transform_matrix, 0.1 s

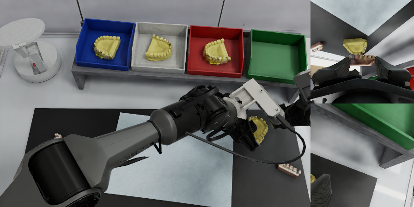R 358 -323 108, 65 -1 -76, 27 -93 25, 75. L 319 -193 104, 30 -49 -82, 87 50 2, 51. Camera 1 -1 770, 48 0 -88, -2 -100 -1
right matrix: 0.706 0.271 0.655 0.358 0.366 -0.931 -0.010 -0.323 0.607 0.246 -0.756 0.108; gripper: 0.075
left matrix: -0.398 0.868 0.297 0.319 0.715 0.496 -0.493 -0.193 -0.575 0.016 -0.818 0.104; gripper: 0.051

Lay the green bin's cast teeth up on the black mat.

right matrix: 0.883 0.130 0.452 0.360 0.153 -0.988 -0.016 -0.345 0.444 0.084 -0.892 0.125; gripper: 0.076
left matrix: -0.414 0.845 0.339 0.322 0.664 0.535 -0.523 -0.217 -0.623 0.009 -0.782 0.100; gripper: 0.040
